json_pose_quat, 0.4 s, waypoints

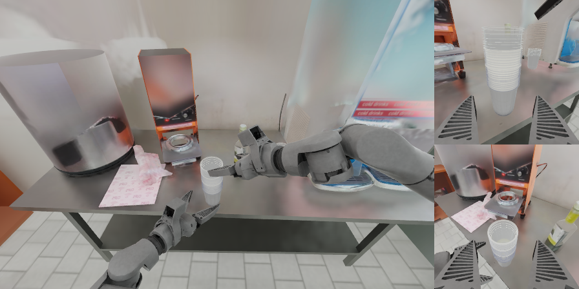R 509 3 267, 60 51 -61, 64 -77 0, 119. L 489 84 100, 82 -47 -31, -50 -87 1, 119. Base. Camera 57 27 679, 81 1 -58, 0 -100 -1
{"right": {"position": [0.509, 0.003, 0.267], "rotation": [0.152, -0.845, -0.306, -0.412], "gripper": 0.119}, "left": {"position": [0.489, 0.084, 0.100], "rotation": [0.153, 0.783, -0.207, 0.566], "gripper": 0.119}, "base": [0.000, 0.000, 0.000]}

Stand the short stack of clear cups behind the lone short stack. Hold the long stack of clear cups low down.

{"right": {"position": [0.552, 0.049, 0.218], "rotation": [0.153, -0.845, -0.305, -0.412]}, "left": {"position": [0.551, 0.048, 0.073], "rotation": [0.153, 0.783, -0.210, 0.566]}}
